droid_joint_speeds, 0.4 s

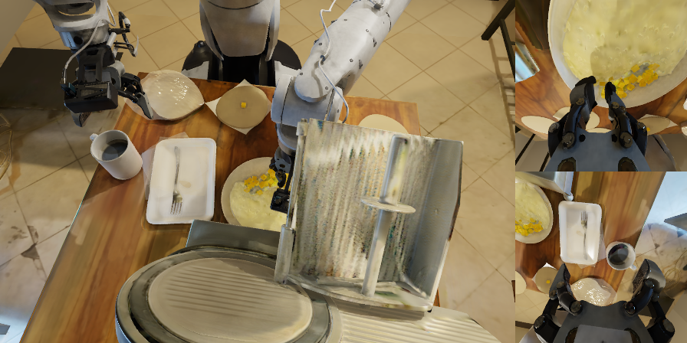R joints -17 -35 17 -114 -19 49 67, 461 -196 178, 46 7 -88, 14 -99 0, 119. L joints 25 -73 -23 -57 28 19 -74, 523 142 34, 12 -3 -99, -26 -97 0, 15. Camera 813 73 664, -45 0 -89, 0 100 0

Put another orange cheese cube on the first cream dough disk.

[0.00, 0.00, 0.00, 0.00, 0.00, 0.00, 0.00, 0.00, 0.02, -0.03, 0.01, 0.06, 0.00, -0.03, 0.04, 0.87]
